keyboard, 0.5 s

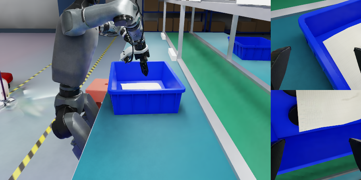R 43 288 960, 21 94 28, -5 -27 96, 81. L 21 253 1330, 74 52 -43, -45 -9 -89, 80. Camera 467, 0 38 93, 100 0 0

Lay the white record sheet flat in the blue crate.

esc
